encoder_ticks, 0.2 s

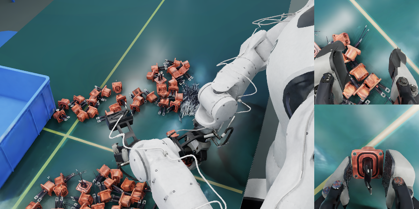R joints -46 -74 12 -102 -51 30 74, 287 82 55, 20 32 -93, 75 -65 -6, 40. L joints 54 -32 -40 -110 33 0 -35, 454 168 159, 55 -49 -68, -66 -75 0, 54. Camera 144 727 1001, 25 -65 -72, -93 -36 0
1529,1208,2189,889,1464,2390,2886,40,2665,1681,1598,795,2420,2050,1645,54

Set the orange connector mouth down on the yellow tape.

1542,1184,2164,914,1442,2396,2904,24,2649,1676,1594,792,2407,2069,1606,54
